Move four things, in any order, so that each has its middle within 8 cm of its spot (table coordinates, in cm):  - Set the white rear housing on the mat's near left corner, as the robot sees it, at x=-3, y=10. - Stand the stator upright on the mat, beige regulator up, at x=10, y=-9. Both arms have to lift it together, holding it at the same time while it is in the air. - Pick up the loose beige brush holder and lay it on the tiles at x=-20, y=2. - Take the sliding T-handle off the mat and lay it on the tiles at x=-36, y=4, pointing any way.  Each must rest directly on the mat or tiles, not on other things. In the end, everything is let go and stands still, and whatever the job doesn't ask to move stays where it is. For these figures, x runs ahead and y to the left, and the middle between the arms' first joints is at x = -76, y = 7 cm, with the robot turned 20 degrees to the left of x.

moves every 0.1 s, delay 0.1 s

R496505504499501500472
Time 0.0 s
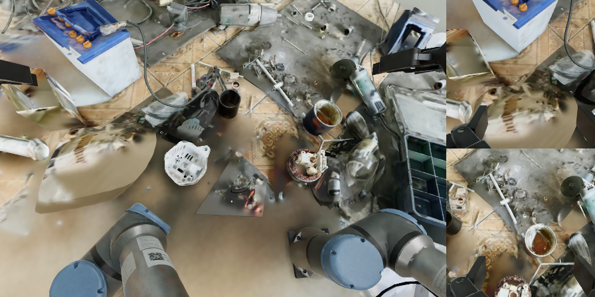C569 R594584325497587550600500507087 L410587312498588548600499507088

R492510509498501500472
R480523521496502500474
R471532530494503500490
R462542539492504501500
R460544541491505501500
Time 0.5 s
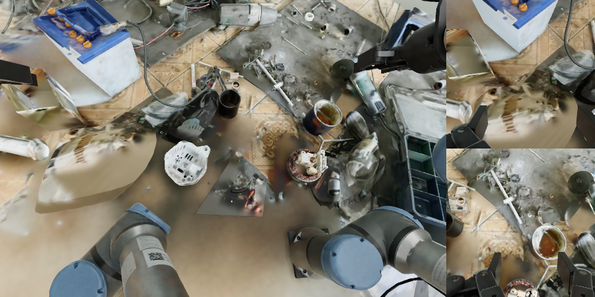C569 R587592333498589545600500504059 L410587312498588548600499507088

R458547543491505501500
R458546543491505500500
R458546543491505501500
R458545543491505501500
R458546543491505501500
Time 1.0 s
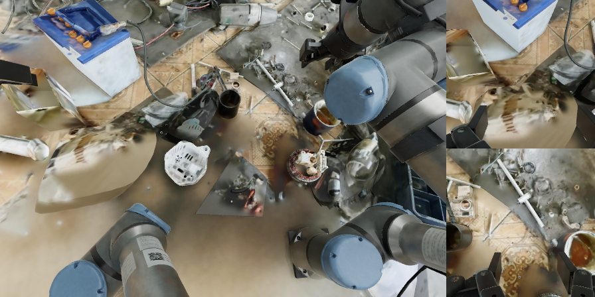C569 R568613353500595532600502496059 L410587312498588548600499507088

R458546543491505500500
R458546543491505501500
R458546543491505501500
R458546543491505501500
R457546543491505500500
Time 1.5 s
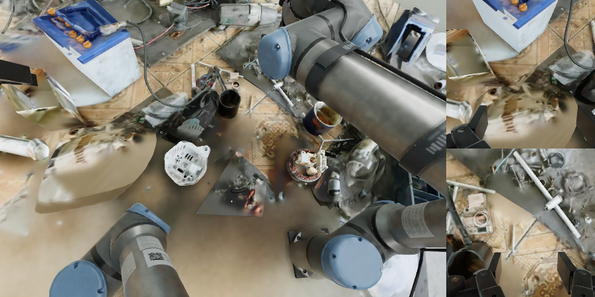C569 R551632370500598519599502489059 L410587312498588548600499507088

R458546543491505501500
R458547543491505501500
R461544540492504501500
R464541537492504500500
R474529526495503500500
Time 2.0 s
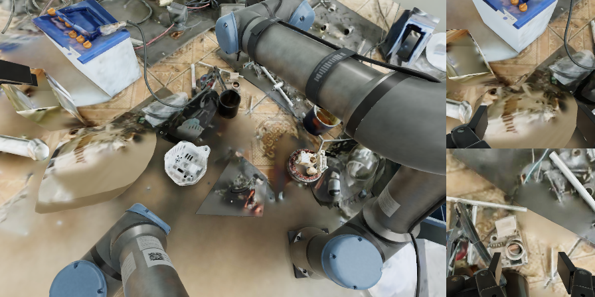C569 R531655392500600504598501480059 L410587312498588548600499507088

R481521518496502500500
R492509507
R496504503
hold
hold
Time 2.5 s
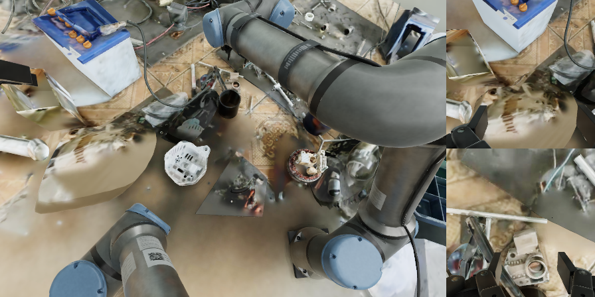C569 R525661398500600500598500478059 L410587312498588548600499507088

R499506499
R499512499
R498527498500501500500
R498539497500502500500
R498544498
R499541499
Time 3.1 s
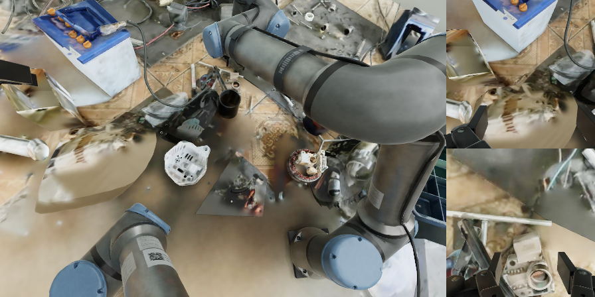C569 R525671397500600500597500477059 L410587312498588548600499507088

R499532500
R500525499
R500517500
R500516499
R500510500
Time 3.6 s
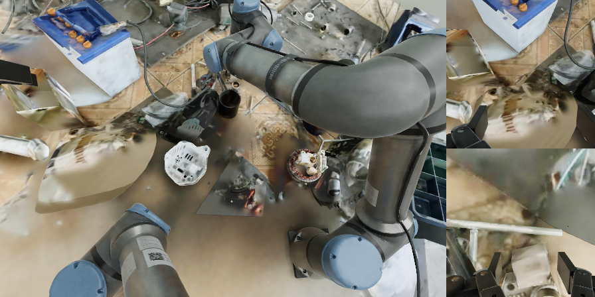C569 R525683397500600500597500476059 L410587312498588548600499507088

R500505500
hold
hold
hold
R500501500500500500460
R500501500500500500460
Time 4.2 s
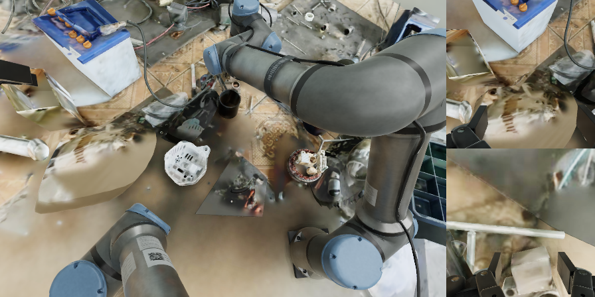C569 R525685397500600500597500476058 L410587312498588548600499507088

R500500500500500500460
R500500500500500500460
R500500500500500500460
R500500500500500500460
R505500498
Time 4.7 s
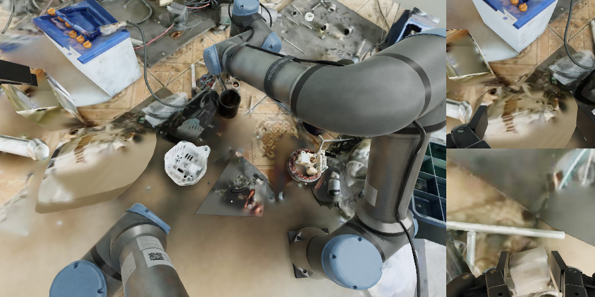C569 R525685397500600500597500476046 L410587312498588548600499507088

R509499496
R518498492
R523496490
R526485489
R525475490
R519472493
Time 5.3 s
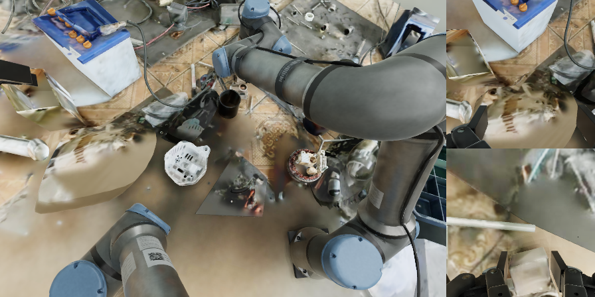C569 R532684393500600500597500476046 L410587312498588548600499507088

R513476495
R505486498
R503492499
hold
hold
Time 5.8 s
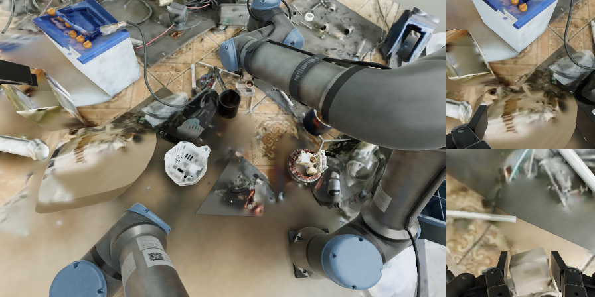C569 R537675391500600500597500476046 L410587312498588548600499507088

hold
hold
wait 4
R504500495
R508500490
R520500477
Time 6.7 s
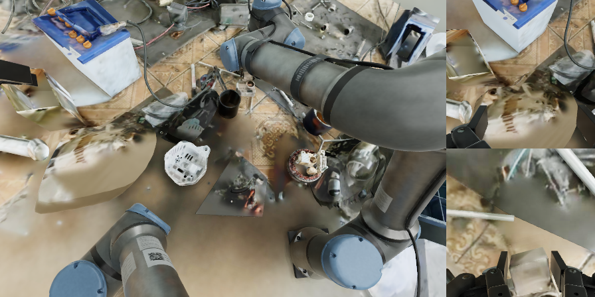C569 R538675390500600500597500476046 L410587312498588548600499507088

R529500468
R540501456
R543502453
R541509454500499500490
R536515460
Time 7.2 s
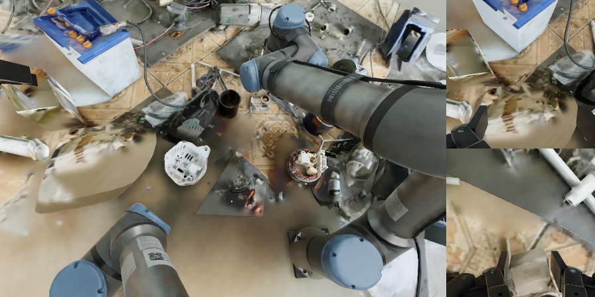C569 R553676373500600500597500477046 L410587312498588548600499507088

R522519475
R512519487
R502516498
R501515499
R499508500
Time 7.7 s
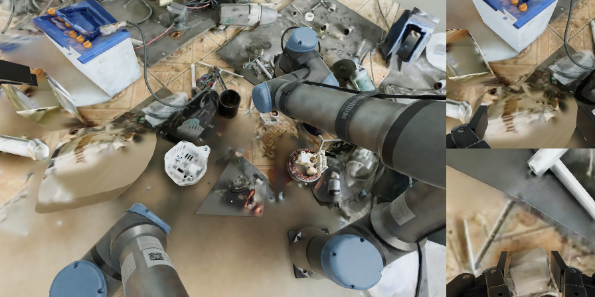C569 R561683364500600500597500477046 L410587312498588548600499507088

R500504500
hold
hold
hold
R500501500500500500516
R500501500500500500516
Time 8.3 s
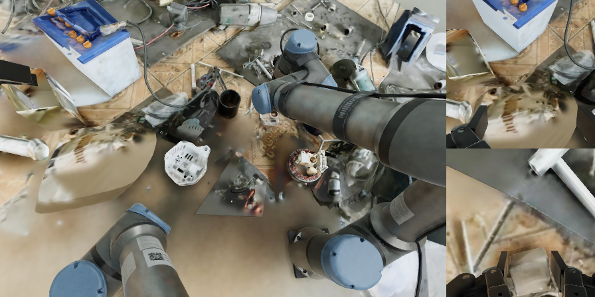C569 R561684364500600500597500477046 L410587312498588548600499507088

R499501500500500500516
R500501500500500500510
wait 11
R500493500
R500485500
R500465502500493500500
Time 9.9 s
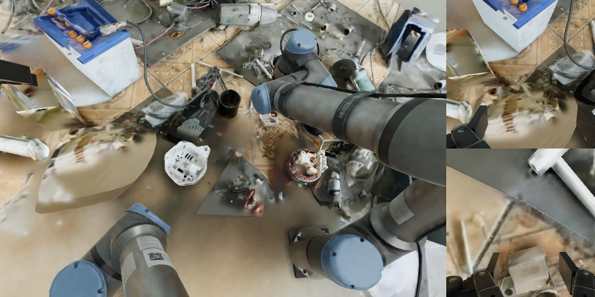C569 R561684364500600500597500477062 L410587312498588548600499507088

R500449504500487500500
R502438518500475500500
R504438530500469500500
R507447549501466501500
R509458557500468501500
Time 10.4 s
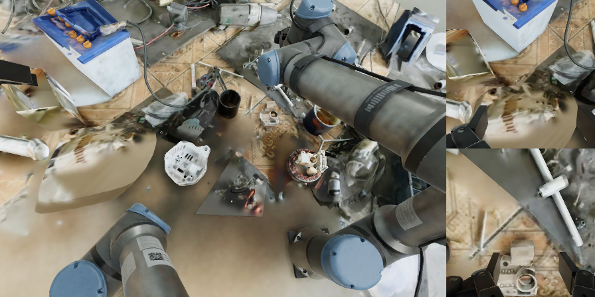C569 R562661371500600499600500509062 L410587312498588548600499507088

R510470559500472500500
R509473555500474500500
R507481540500482500500
R505487528500487500500
R502495511500495500500
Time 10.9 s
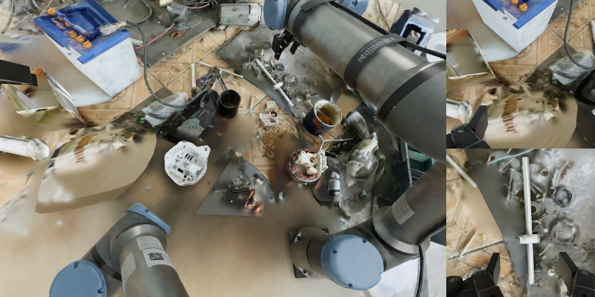C569 R566648394500600500588500547062 L410587312498588548600499507088

R501497504
hold
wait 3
R501505498
R502512496
R506531490
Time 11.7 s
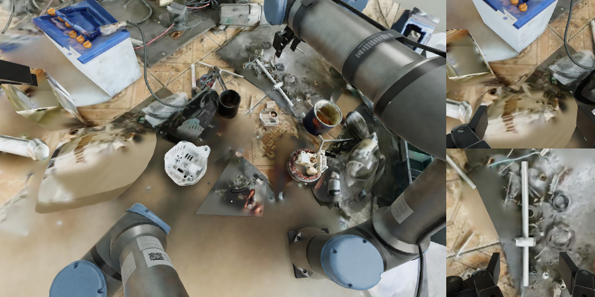C569 R567648396500600500587500550062 L410587312498588548600499507088

R508543486
R510557483
R510560483500499500500
R508559488
R505552492
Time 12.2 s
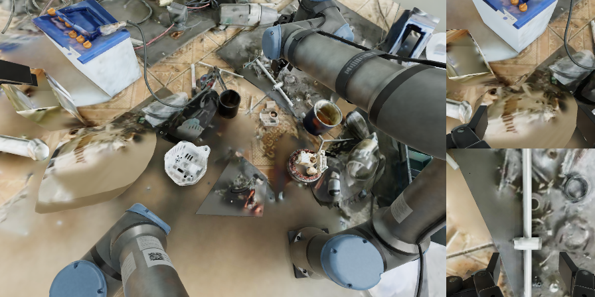C569 R571670390500600500587500550062 L410587312498588548600499507088

R501539498
R501530498
R500521500
R500518500
R500511500
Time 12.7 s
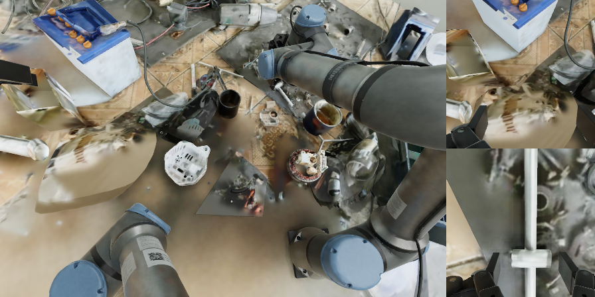C569 R571685388500600500587500550062 L410587312498588548600499507088

R500505500
hold
hold
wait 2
R500501500500499500460
R500501500500499500460
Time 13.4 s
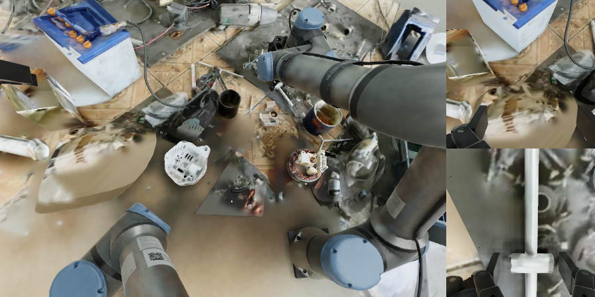C569 R571686388500600500587500550061 L410587312498588548600499507088

R500500500500500500460
R500500500500500500460
R500500500500500500460
R500500500500500500460
R500495500500500500460
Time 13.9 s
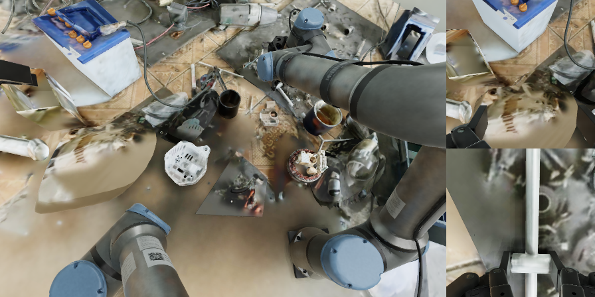C569 R571686388500600500586500551041 L410587312498588548600499507088

R500491500
R500479497
R499471496
R498472494
R497480495
